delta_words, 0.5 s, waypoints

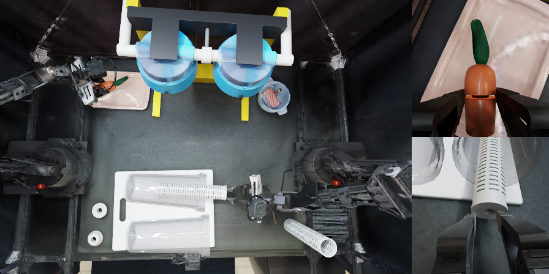R 127 800 -90, -85 53 4, -7 -19 98, 26. L -335 821 303, 38 91 18, 37 3 -93, 36. Camera 856, 5 99 14, 100 -5 0

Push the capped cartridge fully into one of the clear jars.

R left 63 down 6 away 7 tipaway 2 tipleft 11 close 1 L left 2 down 8 near 1 tipnear 1 ccw 1 open 18
